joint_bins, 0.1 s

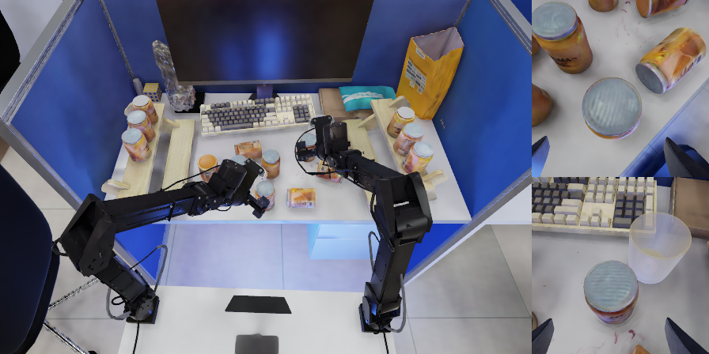R joints 14 106 69 2 -1 0, 503 -164 118, 76 21 -61, 27 -96 0, 86. L joints -43 89 54 -8 -3 1, 316 23 113, 53 -47 -70, -66 -75 1, 87. Camera -181 -23 925, 56 2 -83, 4 -100 1

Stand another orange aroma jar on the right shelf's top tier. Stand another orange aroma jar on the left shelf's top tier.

128 128 128 128 128 128 254 128 128 128 128 128 128 255
